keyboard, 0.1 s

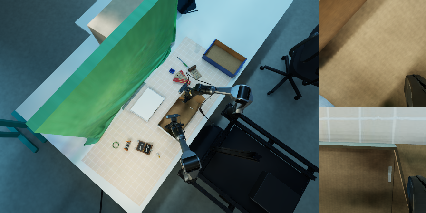R 211 1159 322, -23 97 1, 59 13 80, 0. L 110 1203 107, -2 98 18, 99 0 12, 0. Camera 1218, 0 98 21, 100 0 0

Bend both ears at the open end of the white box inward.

R> d12 r7 s7
